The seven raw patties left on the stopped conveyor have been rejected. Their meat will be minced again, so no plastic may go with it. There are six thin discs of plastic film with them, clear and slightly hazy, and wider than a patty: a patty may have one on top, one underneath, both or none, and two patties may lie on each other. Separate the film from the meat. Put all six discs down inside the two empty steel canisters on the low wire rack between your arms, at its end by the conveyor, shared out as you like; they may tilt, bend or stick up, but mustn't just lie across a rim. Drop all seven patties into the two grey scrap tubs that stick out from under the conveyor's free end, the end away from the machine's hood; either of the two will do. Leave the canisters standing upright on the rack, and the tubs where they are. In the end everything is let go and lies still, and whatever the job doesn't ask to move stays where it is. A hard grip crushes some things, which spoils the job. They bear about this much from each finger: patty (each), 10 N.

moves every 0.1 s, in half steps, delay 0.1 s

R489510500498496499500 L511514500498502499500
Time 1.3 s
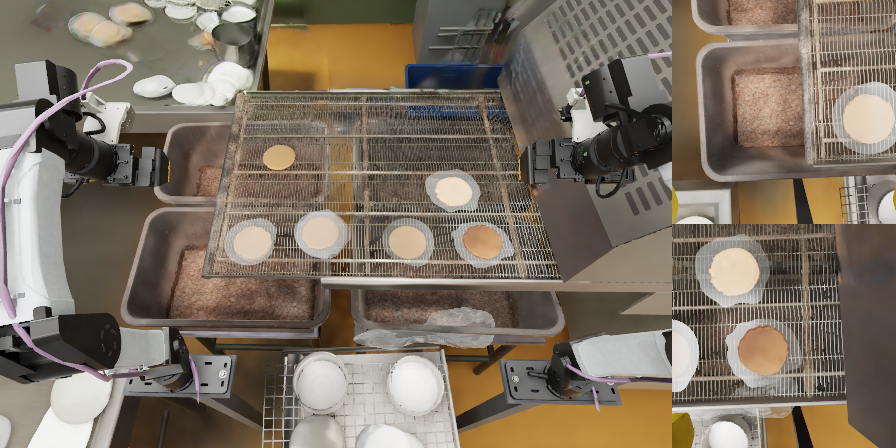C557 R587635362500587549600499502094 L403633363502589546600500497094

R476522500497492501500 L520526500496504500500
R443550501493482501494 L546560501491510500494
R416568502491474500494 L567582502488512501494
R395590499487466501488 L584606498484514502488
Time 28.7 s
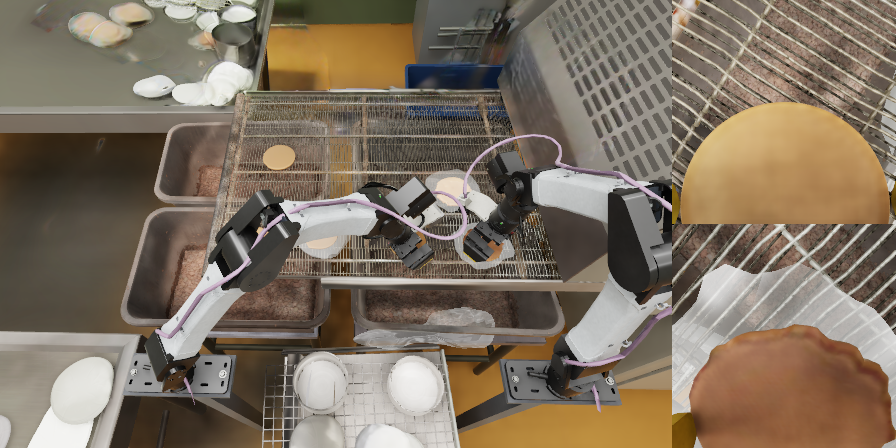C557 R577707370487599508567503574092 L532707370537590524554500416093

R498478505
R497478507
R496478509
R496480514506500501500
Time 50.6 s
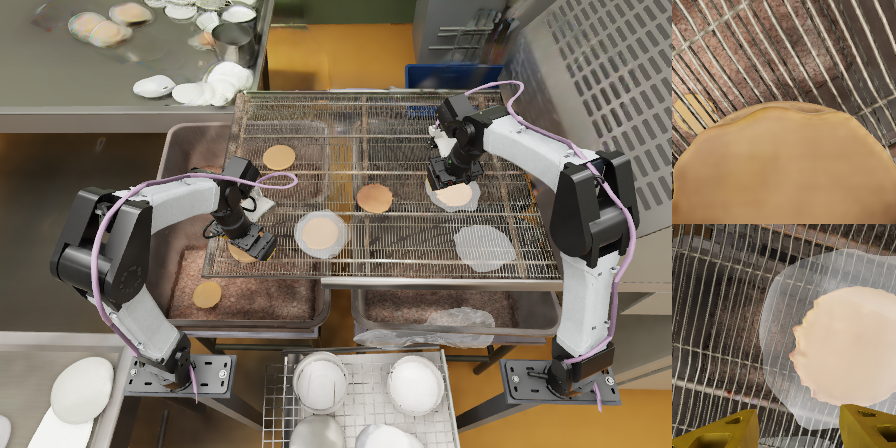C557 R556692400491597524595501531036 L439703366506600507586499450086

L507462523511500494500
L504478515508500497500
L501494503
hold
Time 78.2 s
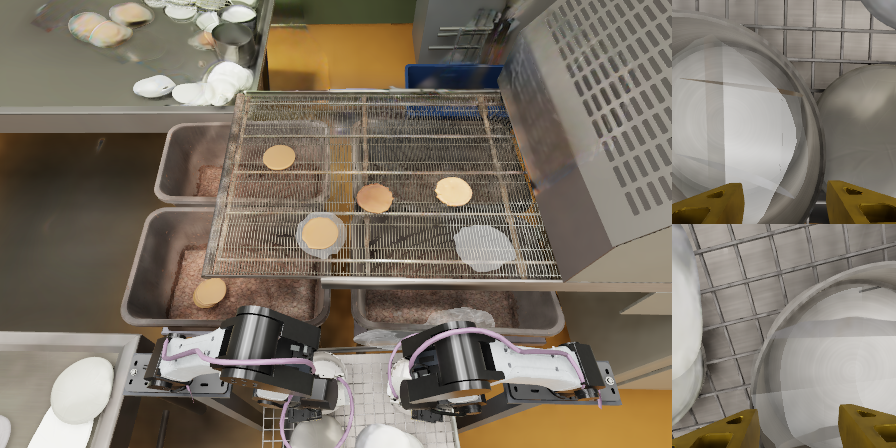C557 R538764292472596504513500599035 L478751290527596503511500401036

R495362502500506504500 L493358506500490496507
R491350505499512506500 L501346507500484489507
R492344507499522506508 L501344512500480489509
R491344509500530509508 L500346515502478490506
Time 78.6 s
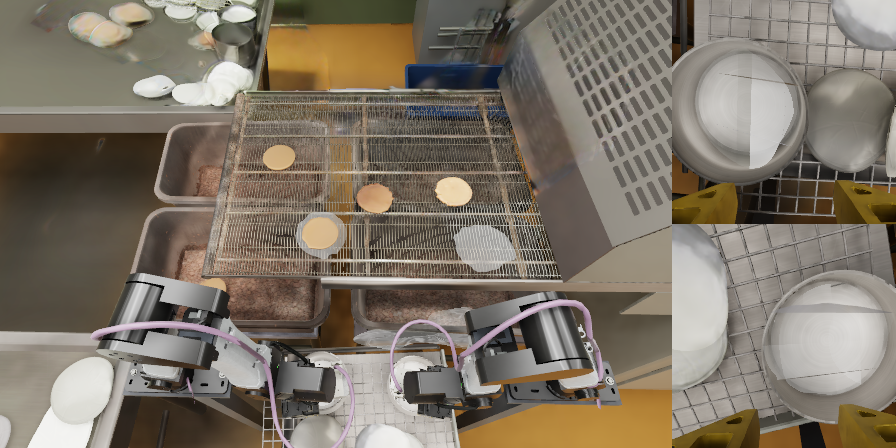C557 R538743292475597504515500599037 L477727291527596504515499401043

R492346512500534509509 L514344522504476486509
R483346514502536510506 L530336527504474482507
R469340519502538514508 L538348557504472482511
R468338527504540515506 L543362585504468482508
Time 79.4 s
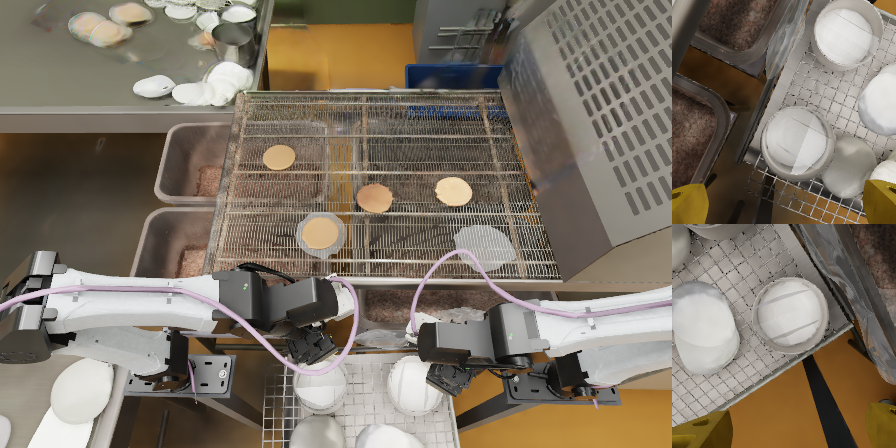C557 R541692304478597513554501584063 L485683319536591520550499414070

R524458642505536504508 L556520644503494499509
R528480642504526502505 L557522642502496496506
R529498640500518500507 L561522643502496496508
R525508640500514500505 L561522643502494496506
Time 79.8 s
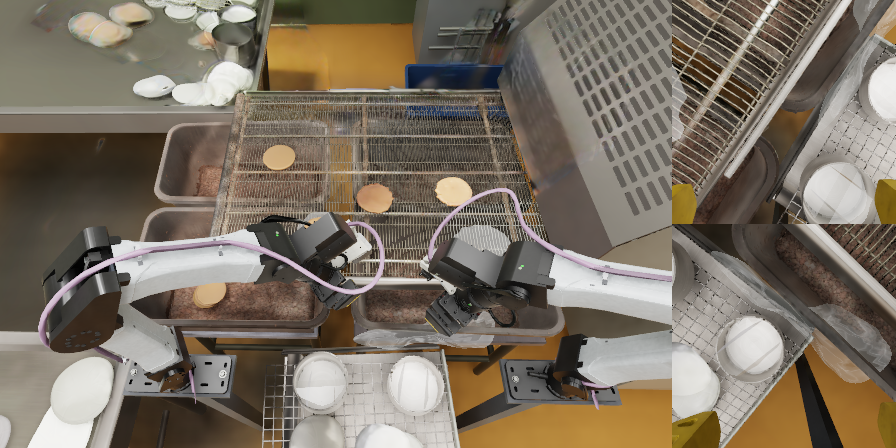C557 R547687327481596520573500568072 L492686342535590526559501419079

R524512642500512500508 L562524644502494496509
R524512642500512500506 L562524646502492495506
R523510644500514500507 L561528648502490495507
R523512644500514500505 L561530648502490495505
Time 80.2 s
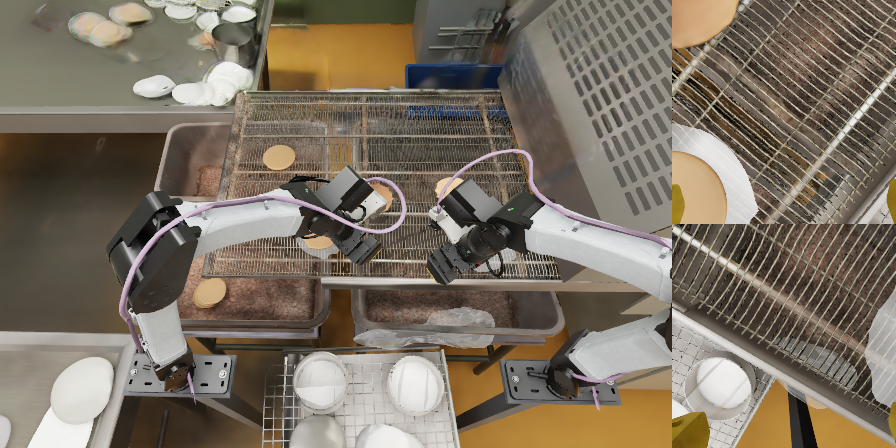C557 R554690354486596522584500555083 L503689371535588533567501426091

R524512647501516503507 L553532631501490494500
R525514649501518503505 L545534615500492496500
R525516649501520503506 L531532577
R524518647502522501500 L523530552496498500500
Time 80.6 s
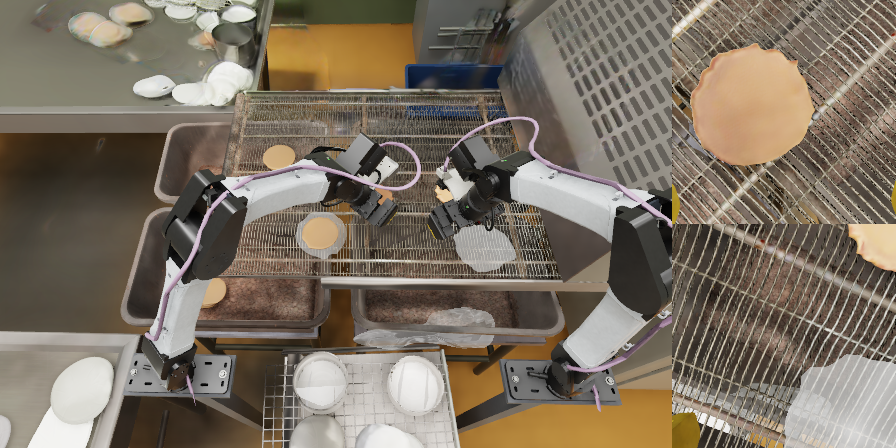C557 R559693376488596524590500544090 L510691390535585538572501431093

R521518628500520500500 L512526523
R520520608497518501500 L508524510
R513516574497512501500 L503524503495504502500
R508514552497510501500 L502526501495504502500
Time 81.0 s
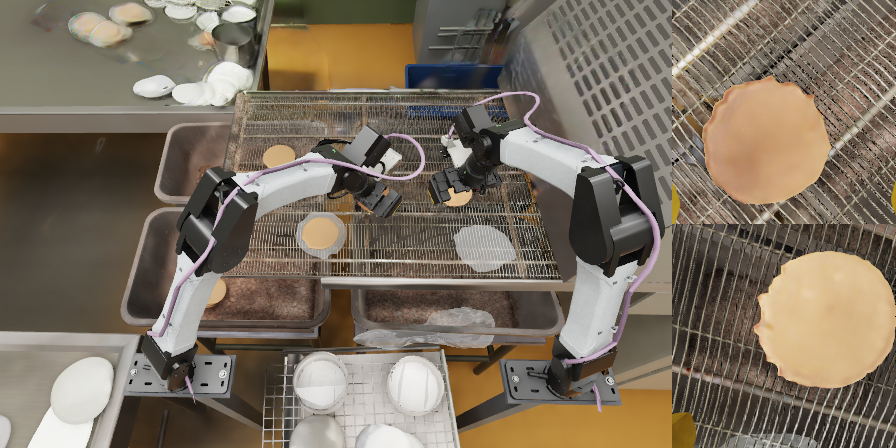C557 R564696399491596526594500533093 L512691395535585539573501432093

R500510524 L500526500495504502500
R496508514 L500526500495504502500
R498508505 L500522500495502502500
R498508504 L500514500
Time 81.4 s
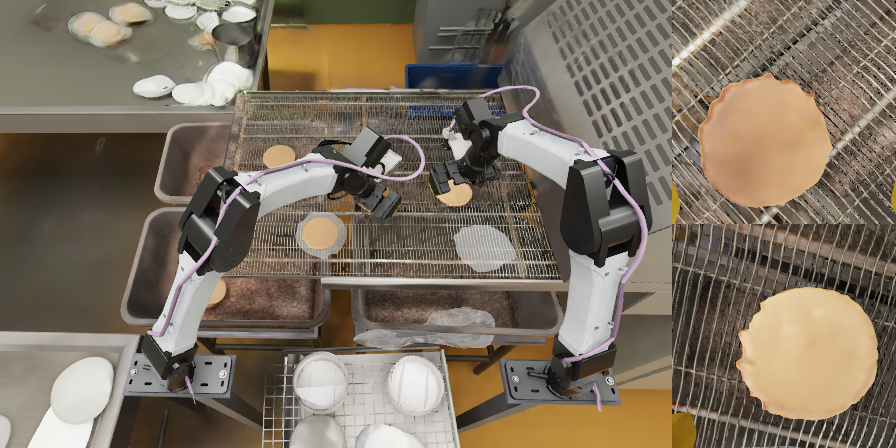C557 R564696402491596526595500532093 L512694395535586538573500432093

R498510504
R498510504
R497508501
R498504499
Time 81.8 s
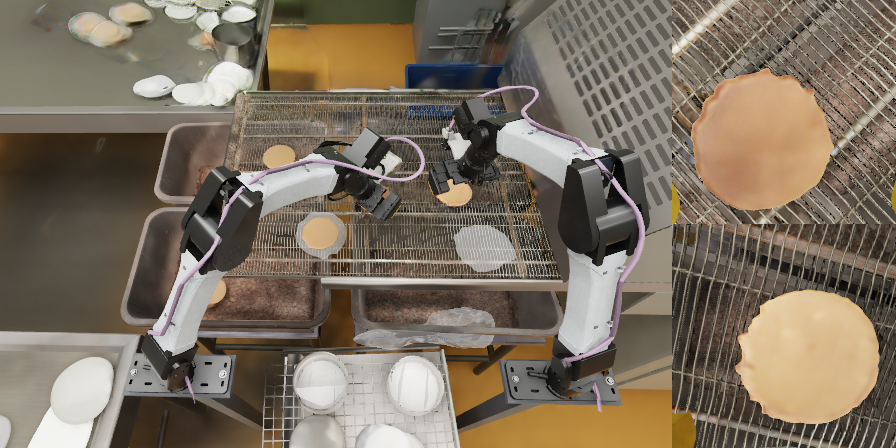C557 R564697402492597525595500531093 L512695395535586536573499431093

hold
hold
hold
hold
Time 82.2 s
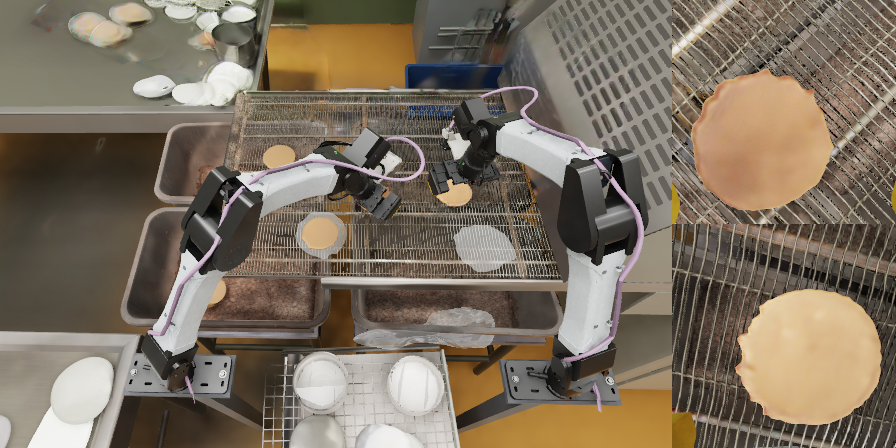C557 R564697402491596525595501530093 L512695395535586536573499431093

hold
R501506503500492500500 L503510508500494500500
R502514505501486498500 L504520515500486500500
R504524511501476498500 L506538525500474500500
R505532513503466499500 L506550531500464500500
R506536516502460501500 L506546531502462501500
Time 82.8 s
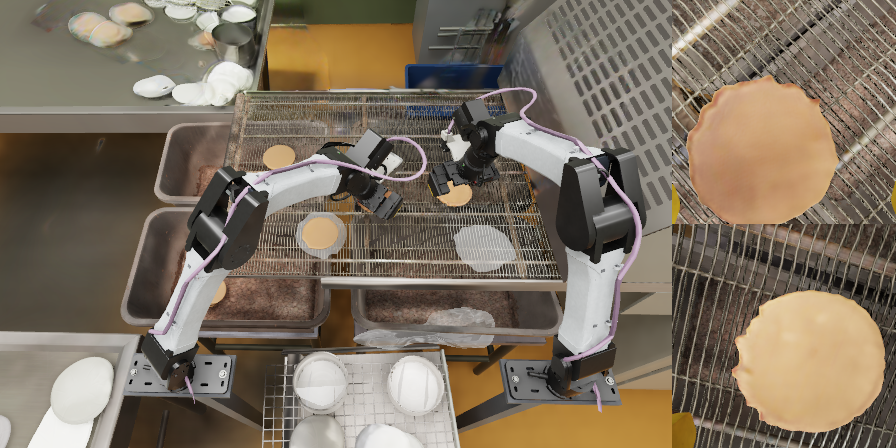C557 R564699403490597524594501535093 L513698397533587537576499435093

R505538513500458500500 L506534527502466501500
R503534508500462500500 L504514520504474500500
R498524510503466499500 L501502512504482500500
R496508509504476500500 L501498503504490500500
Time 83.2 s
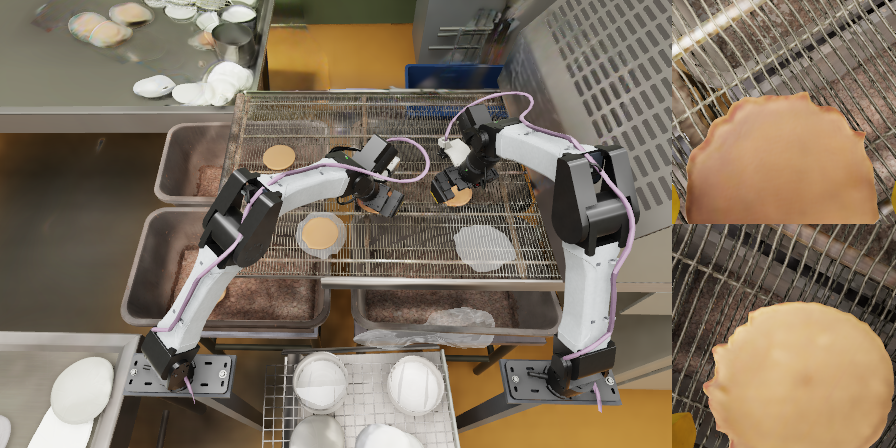C557 R566706405486597520586502551093 L513704402528587541584499447093

R497502507504484500500 L502500501504492502500
R497498507504490500500 L503502499504494502500
R497498507504492502500
R497498507504494502500 L503502497
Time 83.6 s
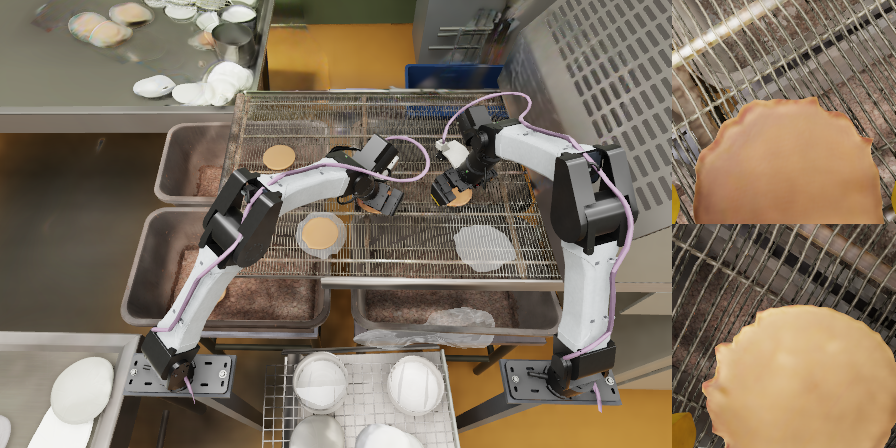C557 R565706405485597519584502555093 L513704402526587542586499448093

R497500507504494502500 L503502497
R499500506
hold
L498504499
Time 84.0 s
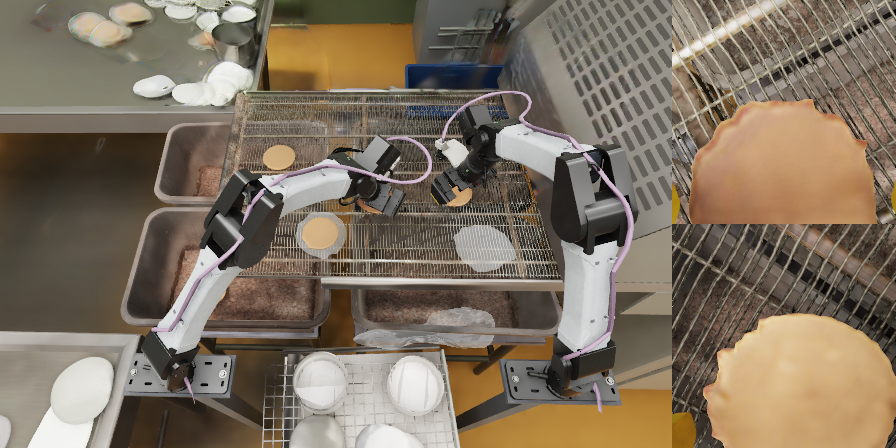C557 R565706406484597520582502557093 L514704402526586544586500449093

L498504499
L499504497
L499504497
L499504497
R500502500 L496508498
R502506501 L496510498
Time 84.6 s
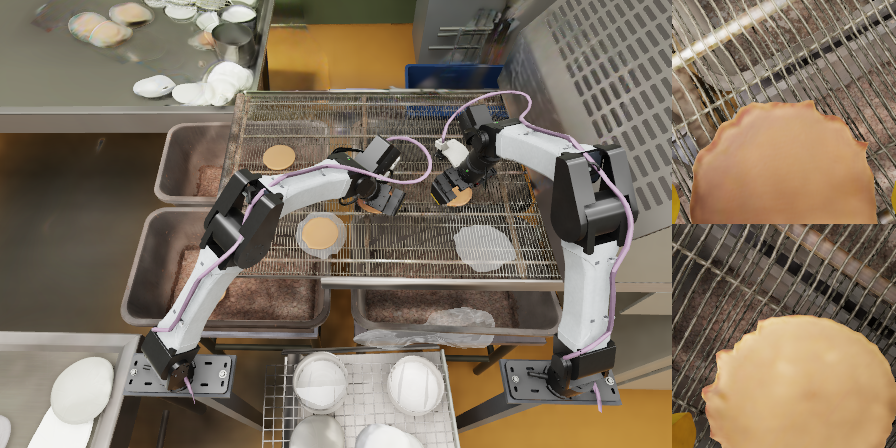C557 R565706406484596521582502557093 L514703402526586544586500450093

R501508498 L496514498
R502512496 L493518497
R502514495 L494522495
R501518492 L492522494
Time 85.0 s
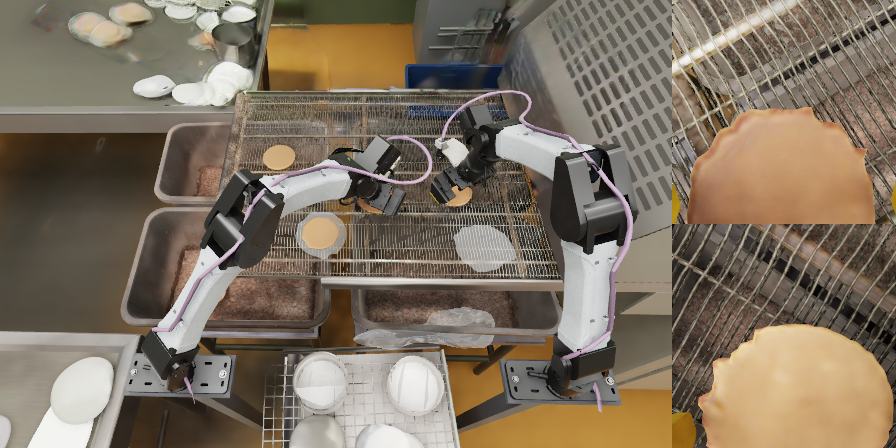C557 R565706407483596522582501557093 L514704403527585545586500450093

R502520490 L492524494
R503522488 L490526493
R504520486 L492522494
R505516485 L490518493
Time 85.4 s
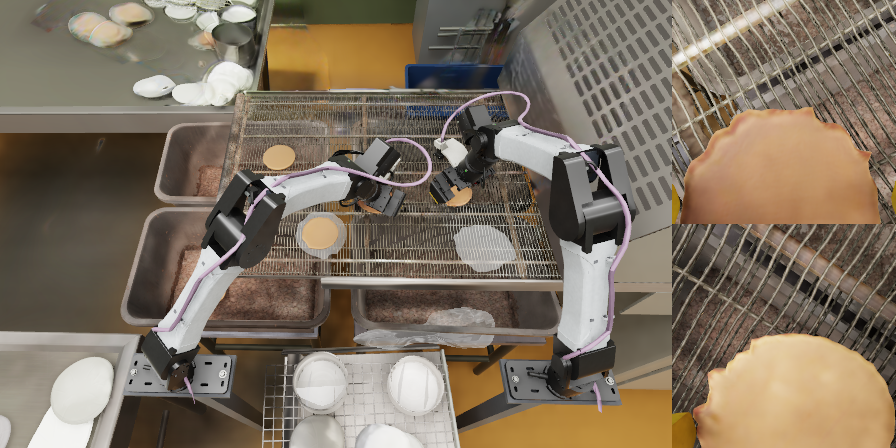C557 R565707408483596523582501557093 L514706402527585545586500450093

R506516483 L492514494
R506516483 L492512494
R506516483 L492512494
R506516483495502498500 L492512494
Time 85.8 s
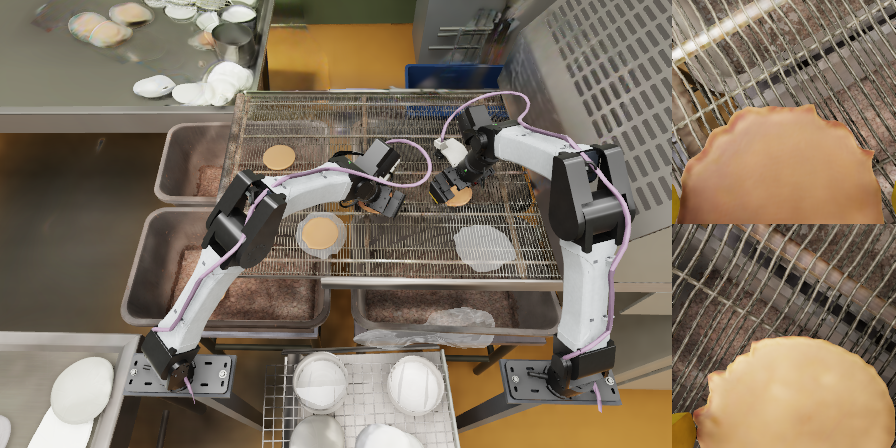C557 R565707408483596523582501557093 L514706402526586545586500450093

R506514483 L494508495
R503510488 L496504498
R502504495 L496504498
R502504495 L496504498
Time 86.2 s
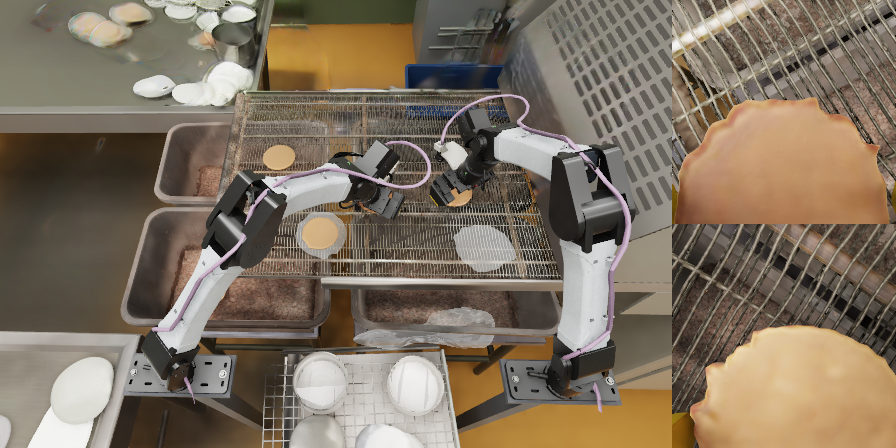C557 R565709407483596522582501557093 L514707402526586544586500450093

R502504495 L496504498
R502504495 L497504497
R502504495 L497504497
R502504495 L497504497
R502504495 L497504497
R502504495 L497504497
R501502494 L497504497
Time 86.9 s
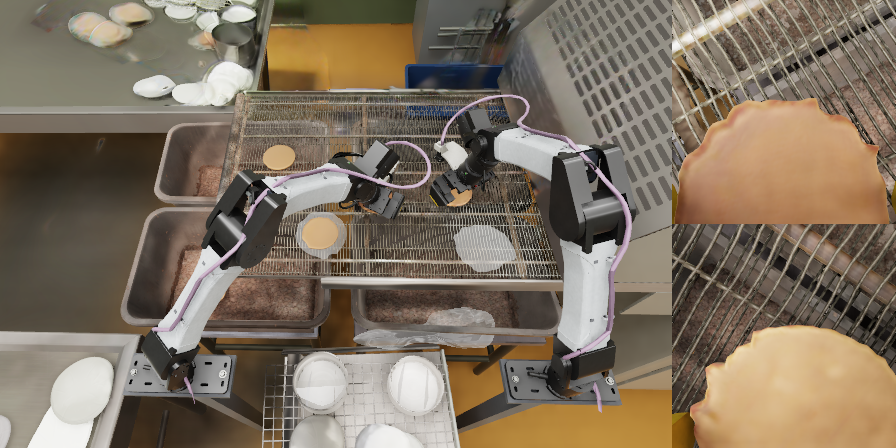C557 R565709407483596522582501557093 L514707402526586545586500450093

R500502496 L497504497
R500502496 L499502497
R500502496 L499502497
L499502497
R501502498498500499495 L499502497497500501495
R501502498500500500495 L499504497497500501495
R500502500500500500495 L500502500500500500495
R499504497500498500495 L500502500500500500495
R498504499500498500495 L497502501500500500495
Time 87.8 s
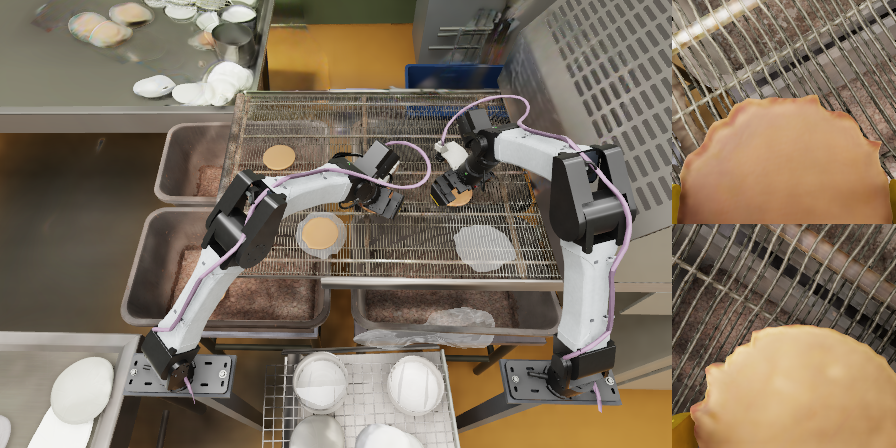C557 R565709407484596522583501556088 L514707402527586544586499449088

R499504497500498500495 L497502501499500502495
R497498501498498499509 L501496503500500500509
R497492503 L505490504
R496476509 L506474507
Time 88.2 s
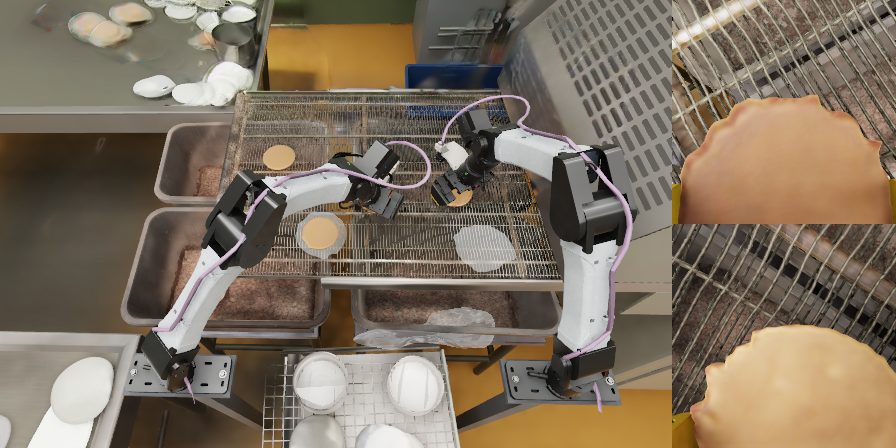C557 R565709407484596522583501556088 L514707402527586544586499449087

R496460514 L507460508
R494446517505498502500 L509446509
R492432527512498503500 L512432512507500494500
R489430534517498506500 L515428515510500492500
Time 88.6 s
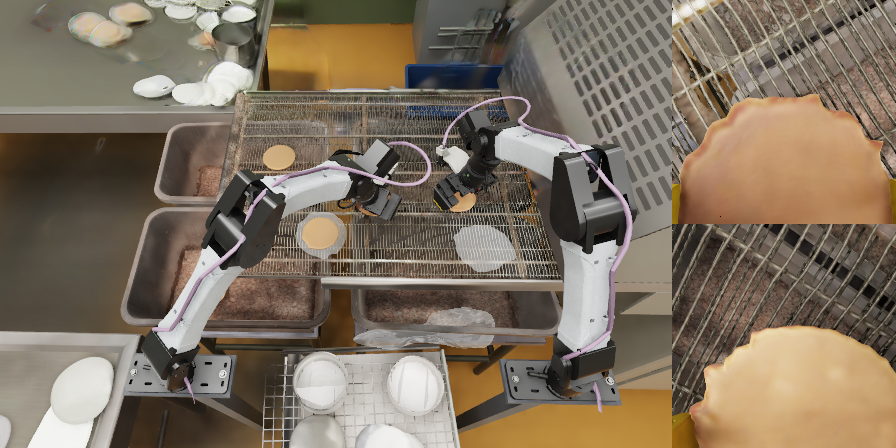C557 R567708401487598513583504556088 L512707399522589539586501449087

R486426540519498506500 L520424520511500490500
R487426544521498507500 L520426520512500488500
R485426548524498506500 L522426523515500487500
R485430548525498507500 L525426527515500485500
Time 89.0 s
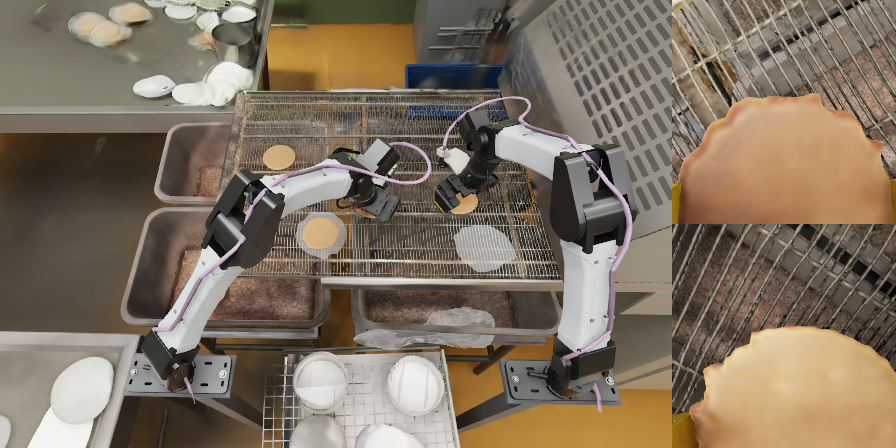C557 R567708400487599511583505556088 L511707398520591537586502449087

R485430548524498506500 L523426526515500485500
R485430548524498506500 L523426526515500485500
R485430548525498507500 L524426524515500485500
R488438541521498507500 L524428524515500485500
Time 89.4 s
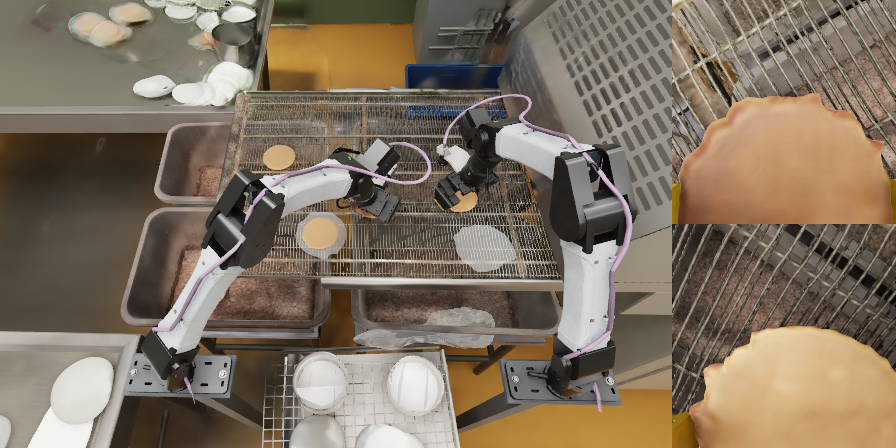C557 R567705402486598514583504556088 L511706399521590538586502449087

R491452529515498505500 L522432523515500487500
R494470519510498502500 L516448518511500490500
R497490507 L507474508504500495500
hold
